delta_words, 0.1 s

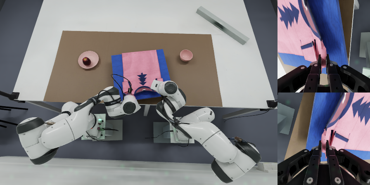R 156 1007 370, -4 95 30, -39 -29 87, 12. L -79 1015 335, -7 86 50, -13 49 -86, 12. Camera 1179, 0 94 33, 100 0 0

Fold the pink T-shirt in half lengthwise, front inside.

R left 1 tipaway 0 close 12 L right 1 down 2 tipaway 0 close 12
